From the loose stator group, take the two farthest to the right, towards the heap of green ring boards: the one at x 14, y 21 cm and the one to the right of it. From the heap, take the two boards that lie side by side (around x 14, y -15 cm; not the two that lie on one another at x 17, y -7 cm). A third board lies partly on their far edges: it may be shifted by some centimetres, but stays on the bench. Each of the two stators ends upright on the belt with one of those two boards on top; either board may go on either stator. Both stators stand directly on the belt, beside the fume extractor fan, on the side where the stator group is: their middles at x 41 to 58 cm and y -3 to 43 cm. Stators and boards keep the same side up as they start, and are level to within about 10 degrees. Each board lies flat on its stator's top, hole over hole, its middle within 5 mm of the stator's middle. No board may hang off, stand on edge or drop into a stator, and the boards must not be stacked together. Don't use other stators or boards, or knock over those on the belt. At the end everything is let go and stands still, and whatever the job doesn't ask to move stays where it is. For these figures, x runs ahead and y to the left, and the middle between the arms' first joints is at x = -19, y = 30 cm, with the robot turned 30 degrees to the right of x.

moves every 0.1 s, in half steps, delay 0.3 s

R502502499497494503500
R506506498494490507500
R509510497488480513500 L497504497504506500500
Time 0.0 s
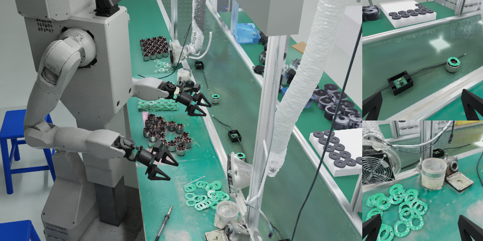C534 R491786576589533469466503406089e344780635 L532787690589533468466499406089e380779739

R512512493484472519500 L493504494509510501500
R516510492480466520460 L484506485518524502500
R512508487482474515460 L488506490513518501500e519494557
R514512491479470518460 L487502488520522501500
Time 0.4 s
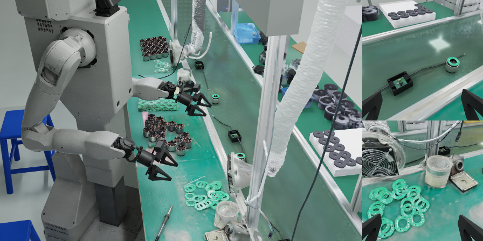C534 R492788577590539479478496402089e342780626 L532787689588534466463501407089e382779742

R517518494477460524472 L481506484527528503500
R516512496484470519488e510482383 L480504480522528502500
R516510481476466522500e518472357 L484502485526532501500
R518512480471458526500 L476506477535542502500
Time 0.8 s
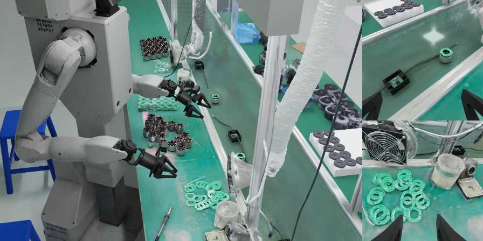C534 R494791578588547493500485401029e342779606 L528789685580542456448511416089e387778754

R519520489471450530500e542446325 L468506465542554504500e609468622
R520522484468446533500e557432315 L469506467548560502471e636458631
R521522477463440537500e574420308 L465508464550564503471e660448628
R523522475459436539500e591408307 L459510460555574503483e691432630
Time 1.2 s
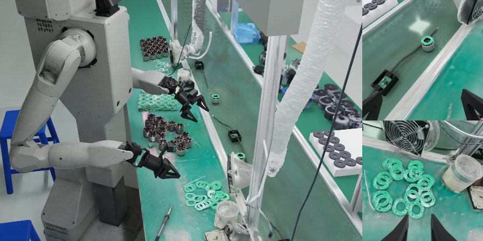C534 R497793578581558506525475406026e346774584 L524790680568551448431523432089e398775769

R525524469458432541500e606400314 L456510461561582503500e720418623
R523524464454430543500e620396328 L455512463566594501500e748402613
R523524458453428545500e629398346 L453512464573604501500e771390592
R522526456451424546500e639404363 L452514469578616499500e783384568
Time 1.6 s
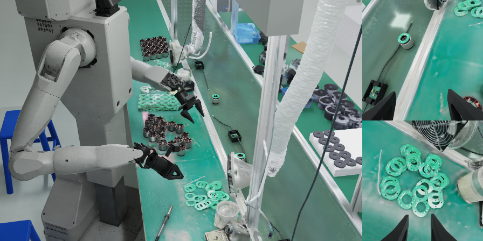C534 R499797580568571518553469421026e354766563 L519791674552562442415532458058e415770782

R519526454451426546500e639412385 L454518474583624495500e787386537
R518522451454434543500e625424405 L464516490573606495500e742398526
R517522449454434543500e626430419 L462524495583618493500e745404499
R515516448458444537500e612440435 L470522507574602492500e709414495
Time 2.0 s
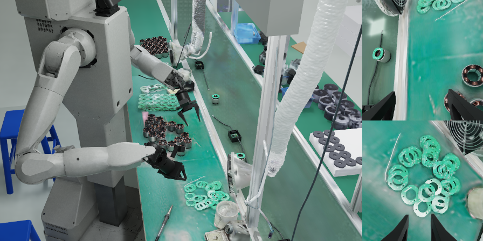C534 R501801581552582523575469442026e366759549 L513791666533572439407536493058e436764789

R517518447455438540500e617446446 L474522510573602490500e697422481
R514512452463450533500e600456459 L480522516572600488500e683430471
R517514453460444536500e606464469 L481522511574604486500e677440454
R517506460469458526500e583472478 L486520514569596485500e658450448
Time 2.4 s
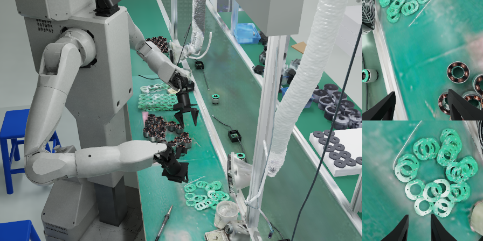C534 R502805580535591522590474465026e378754542 L507792661516581443410536525058e453759789

R521508465467454527500e591478488 L483520506575610483500e663458421
R524506472469454526500e590482495 L480524499579622477500e666466396
R527506486474456522500e585488500 L479528491584632473500e669470374
R526504495482468515500e567490503 L486530490583632471500e662468368
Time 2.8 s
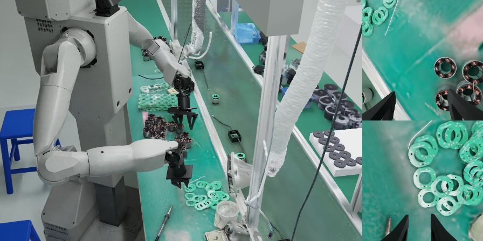C534 R501808575514598512599487493026e390750539 L503794659503589454423531555058e466756786

R524500495490482508500 L489532487581630470500e656466363
R518514491494494502500 L500536494572614469500e641462380
R509534490 L509540497562598471500e624460397
R502540495 L517542500550578473500e604460417
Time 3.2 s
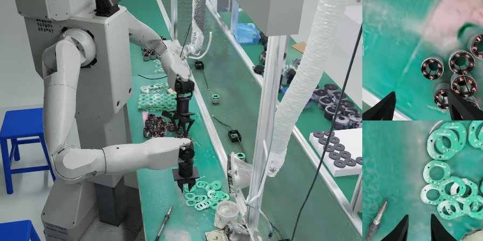C534 R505810575501600502598499518026e401748539 L498798657494596472448521583058e478754778

R501536502e504500500 L522542502539558477500e583462435
R503524503e506496498 L524534502526540484500e563466456
R505514496 L523524500516524490500e545472473
R509500490 L520506497506508493500
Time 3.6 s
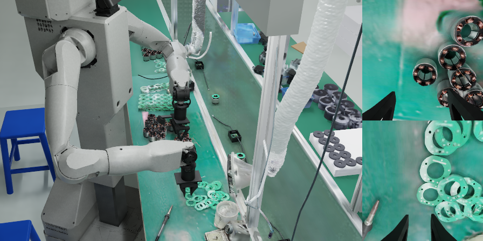C534 R504817573499600499598501518026e403749540 L496803657496600493479506598058e488751769

R510496492 L513496495
R507496495
R507496495
R507496495
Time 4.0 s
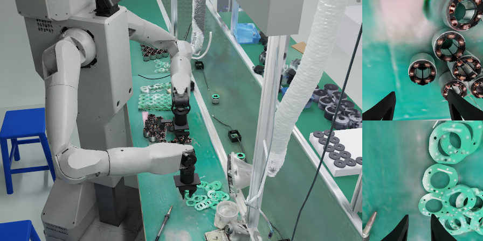C534 R504820574498600499598502518026e403749540 L499806656501600500489500599058e495748765

R507496495
R505496496
hold
hold
hold
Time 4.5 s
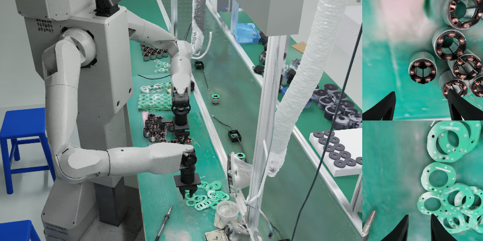C534 R505819573499600499598501518026e403749540 L499806656500600500489500599058e495748765

R502510499 L498512501
R502518499 L496524501
R500528500 L496536501
R500532504 L492546503e500500500
R500532504 L494546500e504498499
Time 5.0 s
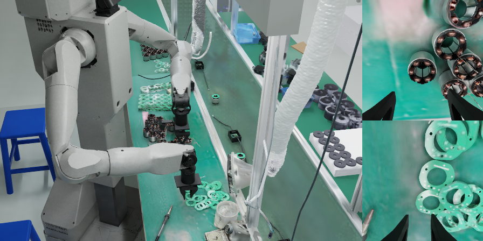C534 R505820572500600499598501517026e404749540 L499808657501600500489500599058e495748765

R494532507 L498542501
R494526507 L507526495
R496520506 L503522497
R490512502 L499514498
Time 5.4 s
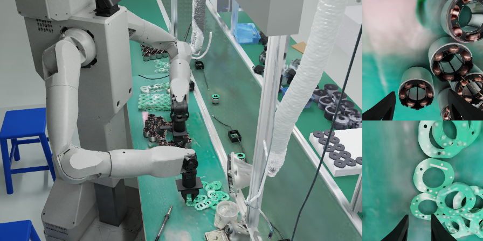C534 R506825572500600500599500517026e404750541 L497818658500600501490499599058e494749765

R482508498 L496512500
R471506490 L497506497498500501460
R460504483 L497502497498500501460
R455506476 L498500501501502502460e510490498
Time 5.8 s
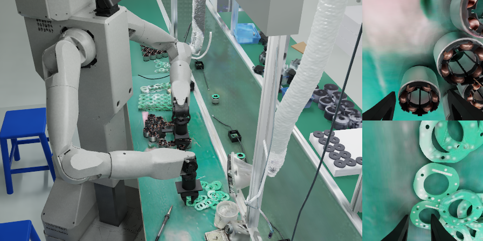C534 R506827572500600500599500517026e403751541 L499820657501600501489499599058e494749764

R456506478 L498500501501502502460e512490498
R469504486 L496502501500500500460
R477504489 L498500501500500500460
R488496496 L496486500
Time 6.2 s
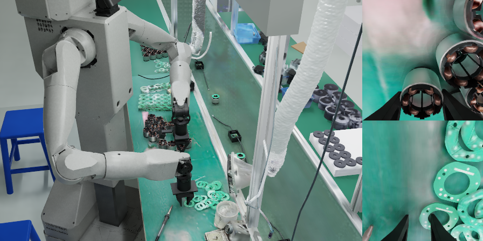C534 R500827570501600500598499518026e399750539 L499821657501600500490500599045e494749764

R494484500 L497470499
R505476502 L502440495
R515472505 L505414490
R524478506502500499529 L523414487497494497490
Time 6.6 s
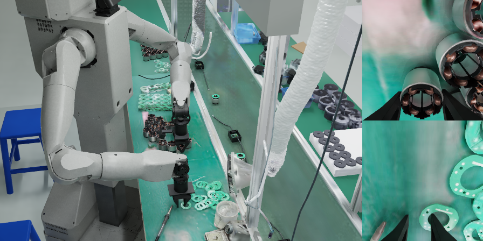C534 R498827569500600499598500518026e397748538 L498820657500600501490499599045e495748764

R526486507502500499529 L533430490497490497490e533460498
R517502513500500500517 L542458499499484498490e530462500
R509512512 L556472503499480496490
R500512506 L589488504499470496490
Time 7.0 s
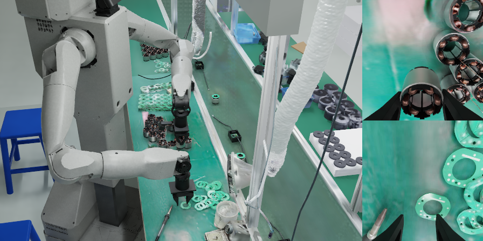C534 R501822569500600500598500518052e398748538 L499806656499600500487500599045e498745764

R497508503 L608502509499462498490
R496502501 L633508513501454497490
L642508514501450497490
R497502503 L645510513499450498490
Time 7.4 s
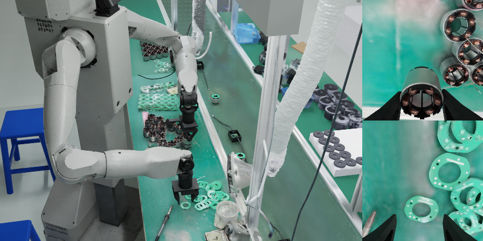C534 R503823570500600500598500517054e400749539 L512804657499600500469500595045e501741764

R499502503 L644508509499450498490e522488473
L632506505499452498490e524490466
L629502504499456498490
L605510502497470497490
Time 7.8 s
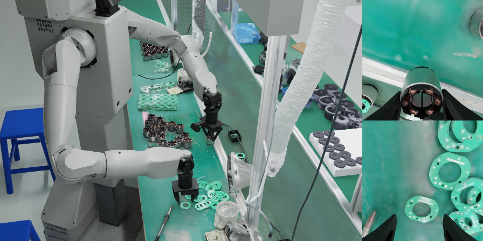C534 R503823570500600500598500517054e400749539 L540808662499600501438498578045e503740761

L580520498497482499490
L551540498500492500490
L534550494
L519546493
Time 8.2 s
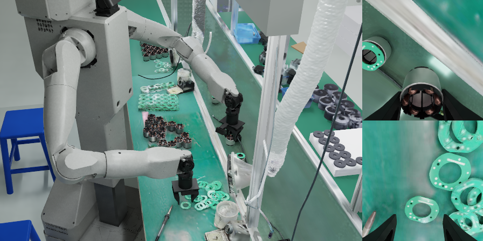C534 R502823570500600500598500518054e401749539 L562812664501600501421500561045e505740755

L506538493
L500520496
L502502495
L507492495
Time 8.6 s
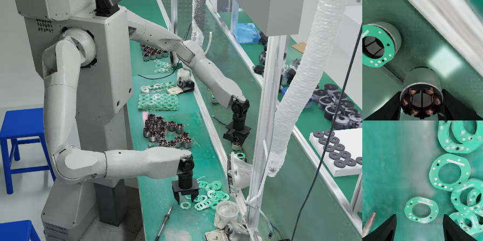C534 R503823570500600500598500518054e401749539 L566821664500600501420499560045e505743750

L511488494
L511488494
L509488495
L507490495
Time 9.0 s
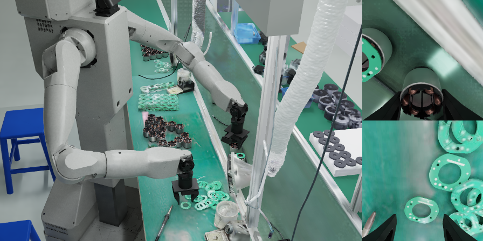C534 R503823570500600500598500518054e401749539 L564823664499600502421498561045e505744750

L506494498
L502498499
hold
hold
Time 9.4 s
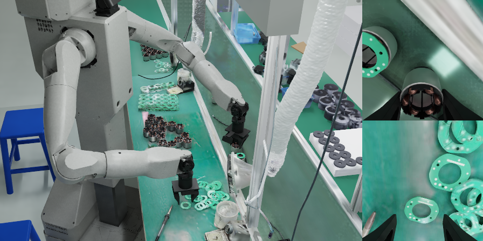C534 R503823570500600500598500518054e401749539 L565822663500600501421499561045e505743750

R500504500 L500506500
R500506500 L500512500
R502512499 L497518499
R502518499 L496524500
R500520500 L494524502
R499520503 L494522502
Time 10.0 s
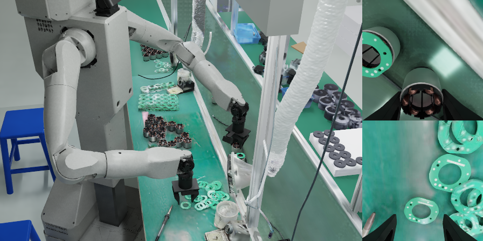C534 R503824570500600500598500517054e401749540 L566822663501600500421500561045e505744749

R498516501 L494518502
R500512500 L494514500
R498508501502500499460 L496506500500502500514
R498506501502500499460 L496506500500502500514
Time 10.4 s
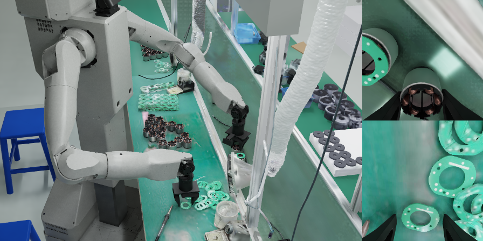C534 R503827570500600500598501517054e401750540 L566826663500600500421500561045e505745748

R503506501501500497460 L496508500500502500513
R500506500500500500460 L494506502
R500506500500500500460 L494506500
R500506500 L496504501
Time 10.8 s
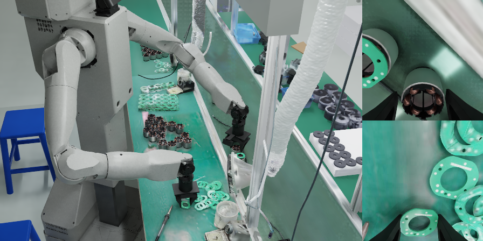C534 R503827570499600500598501518041e401750541 L566826663500600500421500561056e504745748

R500506500 L498504501
R500506500 L498488501
R500506500 L498472501
R500506500 L501442504
R500506500 L503414501
R500492500 L501406504
R500478500 L495410504
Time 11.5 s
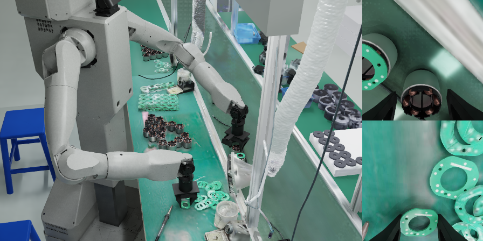C534 R503827570499600500598501518041e401750541 L564823662499600500422499563056e505743749

R501454504 L472434504500506500500
R503436509 L455452504500512500500
R513434517 L430472507501516502500
R522442524 L414484510501520502500
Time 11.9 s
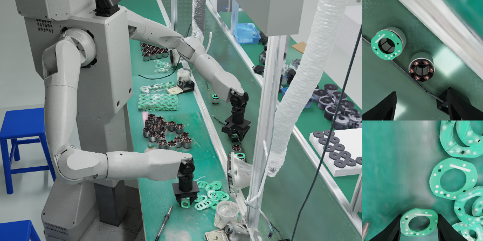C534 R502825572498600500598502518041e402750540 L563805662501600500423501563056e507738755

R525464550 L391494510501524502500
R531476572 L373500513503528501500
R542482608 L360502513503532501500
R547482628e577518542 L361500511501530502500
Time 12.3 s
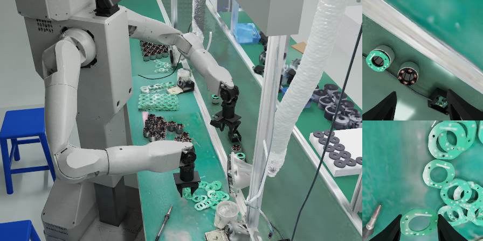C534 R505814575499600499599502516041e405749540 L548800662501600499432502573056e505736762

R556480635e588512547 L364496512501530502500
R560474627 L366496513500530500500e490490529
R566472623 L366496511500530500500e491492522
R568478620 L369496510500530500500
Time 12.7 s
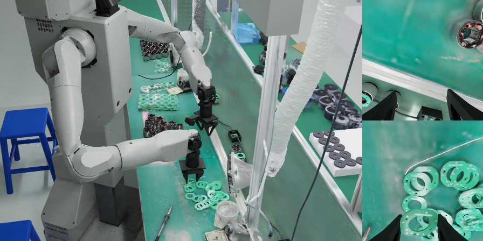C534 R511813598498600499598502518041e417752548 L521800663501600499450501586056e501736769

R570484621e600492568 L399496503500520500500
R573484622e602482569 L412506505501512502500
R586476611 L440520505
R601472606 L461528504
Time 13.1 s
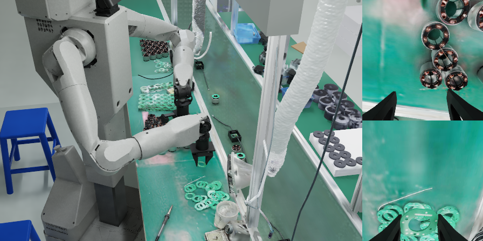C534 R523810621498600499598502518041e434754560 L496799664501600499468501595056e499736773

R602478603 L484528502e503500497
R605484604e601464606 L494530500e505496496
R611488604e600454615 L503522501
R615484603e596448627 L510512498
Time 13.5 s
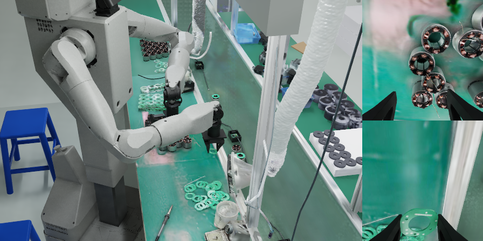C534 R539807639499600500598501517041e452751576 L487804665500600500470500595056e498738773

R608486590e579454622 L504506499
R594496581e565458619
R563514560e543472593
R537524542e525486568
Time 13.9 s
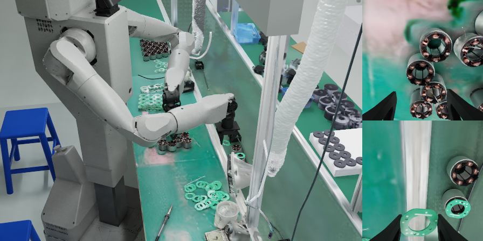C534 R556806654499600500598501517041e465745594 L487807665500600500470500595056e498738772

R511530519
R500532500
R500528489
R499522492
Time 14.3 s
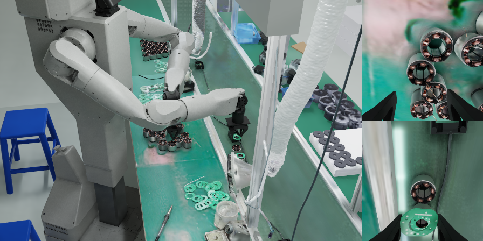C534 R564809664500600500598500519041e472741607 L487807665500600500470500595056e498738772

R499512496
R499504498
hold
hold
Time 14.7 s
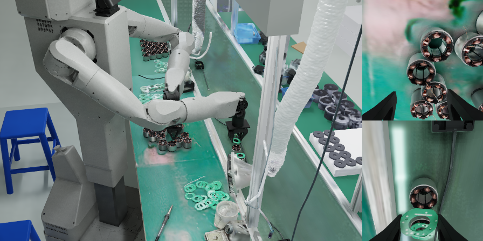C534 R565813662499600499598501517041e472742609 L487807665500600500470500595056e498738772

R501508502 L498512501
R504516505 L497522499
R505524507 L496534500
R502528510 L491544499
R501526508 L492546501
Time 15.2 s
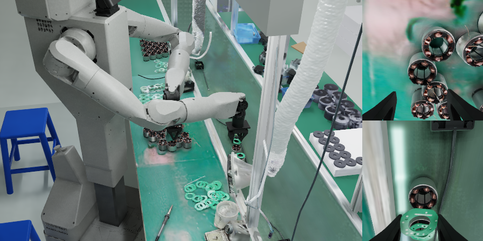C534 R565814662500600499598500518041e472742610 L488809665500600500469500595056e498739772

R498524505 L494542502
R499518503 L496532501
R498516501 L496526501
R500512500 L496518500
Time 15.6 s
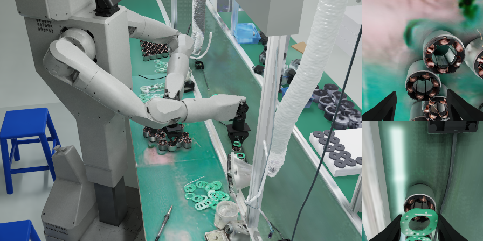C534 R566819663500600500598500518041e472743614 L488817665500600500468500595056e496741771

R498508501 L496512500e487514500
R498504501 L496506500e490512502
L494504500
L496500501
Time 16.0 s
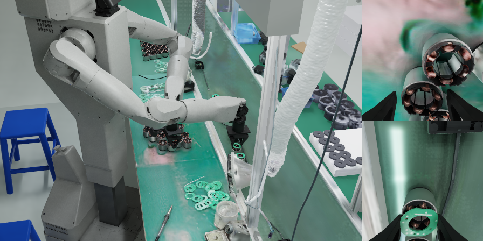C534 R566821663499600500598501518041e472743615 L488821665500600500468500595056e495743771

hold
hold
hold
hold
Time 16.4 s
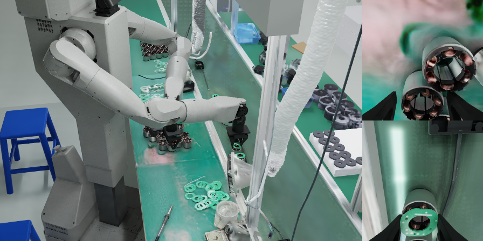C534 R566821663499600500598501518041e472743615 L487821665500600500468500595056e494744771

R500500500500500500515 L500500500500500500460
R500500500500500500515 L500500500500500500460
R500500500500500500514 L500500500500500500460
L500500500500500500460
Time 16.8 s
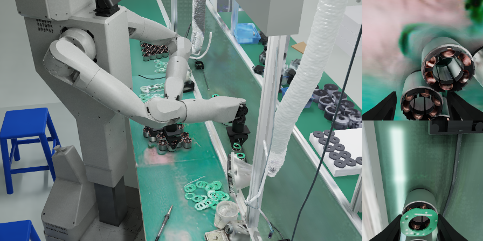C534 R566821663499600500598501518041e472743615 L487821665500600500469500595044e494744771

L500500500500500500460
L500500500500500500460
hold
R500486500
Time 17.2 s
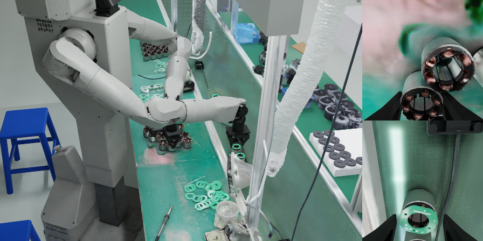C534 R566821663500600500598500518054e472743615 L487821665500600500469500595043e494744771

R500470500
R498446494
R498428488
R492434471
R484448461
R462472448499502498472
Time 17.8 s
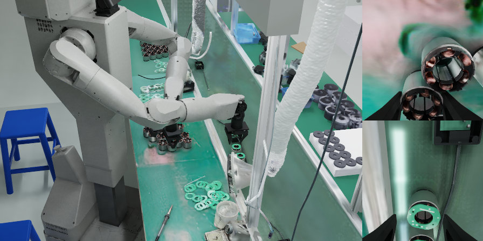C534 R563814665499600500598501519054e471743610 L487821665500600500469500595043e494744771

R447486436500502500472e471504398
R420502416500502500484e452508375 L500486500
R408506400 L501472497
R398506384e420510359 L503444497
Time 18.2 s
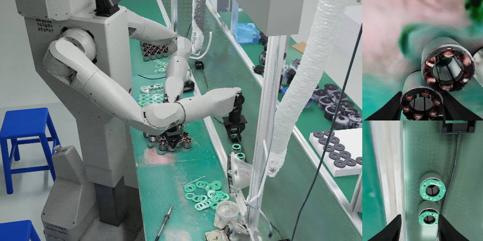C534 R557805659501600501598499519024e468742596 L487821665500600500469500595043e494744771

R385508378e410504354 L505416492
R381508367e399496352 L516418490
R375510357e388490352 L526434495497496497490
R377510341e377484351 L537460503499490498490
